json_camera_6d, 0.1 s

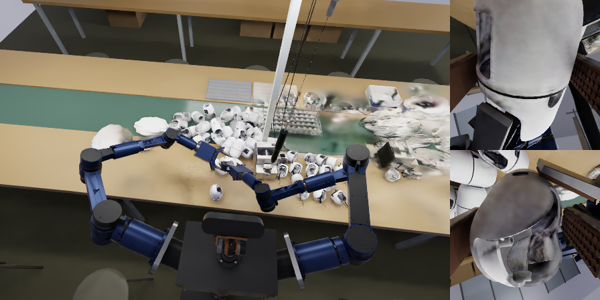R 18 71 1228, -40 -27 88, -90 -4 -43, 68. L 14 72 1244, 84 45 31, 40 -89 22, 73. Camera 1285, 3 -55 -83
{"right": {"position": [0.018, 0.071, 1.228], "rotation": [-0.154, 0.962, 0.226, -0.904, -0.045, -0.426], "gripper": 0.068}, "left": {"position": [0.014, 0.072, 1.244], "rotation": [-0.376, 0.060, 0.925, 0.400, -0.889, 0.221], "gripper": 0.073}}

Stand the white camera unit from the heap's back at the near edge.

{"right": {"position": [0.022, 0.073, 1.231], "rotation": [-0.157, 0.962, 0.225, -0.904, -0.048, -0.426], "gripper": 0.061}, "left": {"position": [0.010, 0.071, 1.245], "rotation": [-0.379, 0.067, 0.923, 0.398, -0.889, 0.228], "gripper": 0.075}}
